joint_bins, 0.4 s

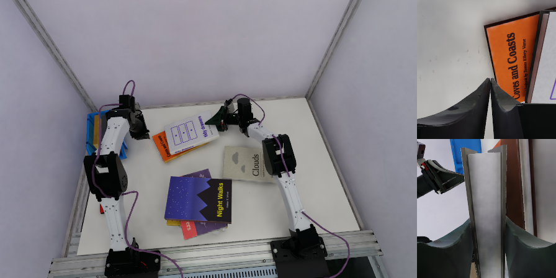R joints 12 156 121 12 -57 68, 568 -15 73, 31 93 -22, -3 -22 -97, 29. L joints -1 130 115 -51 6 -16, 512 270 89, 41 -12 -91, 20 -96 21, 0. Camera -101 14 976, 54 -2 -84, -7 -100 -2

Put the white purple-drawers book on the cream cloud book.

128 125 130 131 129 131 0 128 128 128 128 128 128 0
